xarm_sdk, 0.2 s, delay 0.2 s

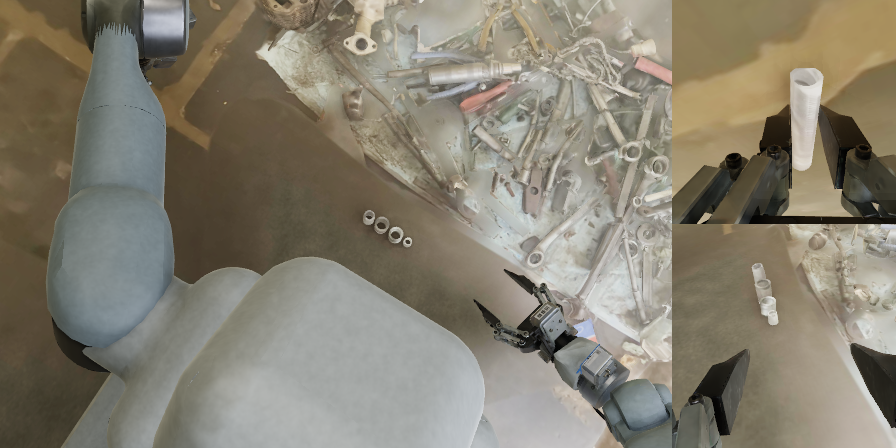R 297 -142 114, 24 87 -44, 96 -26 0, 70. L 265 592 15, -38 20 -90, -47 -88 0, 18. Camera 55 8 1467, 15 9 -99, 52 -85 0
right.set_servo_cartesian([297.1, -142.0, 114.3, 179.9, -64.0, 74.9])
right.set_gripper_position(583)
left.set_servo_cartesian([264.9, 592.3, 14.5, -180.0, 25.7, -27.8])
left.set_gripper_position(148)

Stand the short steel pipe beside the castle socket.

right.set_servo_cartesian([297.3, -141.7, 114.1, 179.9, -64.0, 74.7])
right.set_gripper_position(588)
left.set_servo_cartesian([265.9, 565.9, 58.0, -181.0, 22.7, -28.8])
left.set_gripper_position(0)
